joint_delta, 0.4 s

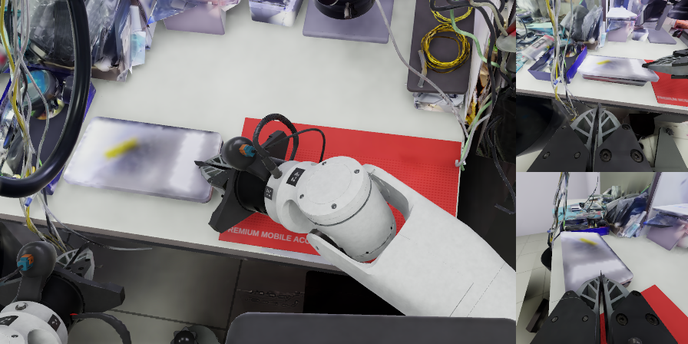R joints -66 -77 33 -88 22 30 7, 425 197 50, 44 75 -49, 86 -51 0, 0. L joints 136 -89 -119 -135 -7 41 -25, 295 327 75, 77 1 -64, 2 -100 0, 0. Camera 26 12 856, 43 12 -89, 7 -99 -10

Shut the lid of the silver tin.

R497492495503496513489500
